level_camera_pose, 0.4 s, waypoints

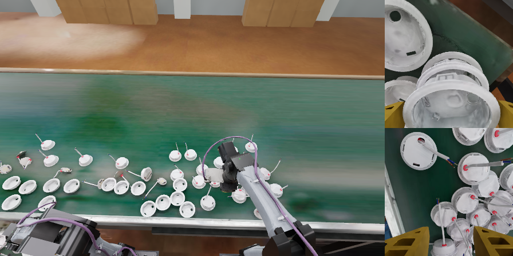R 146 718 341, -3 98 21, 7 -20 98, 35. L -509 854 126, 0 100 -1, 85 0 52, 73. Camera 902, 0 74 68, 100 -1 0
R537679335497598521507480598035 L373713281500600499585500552073

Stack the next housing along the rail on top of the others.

R537679335497598521507480598036 L373714281501600499585499552060
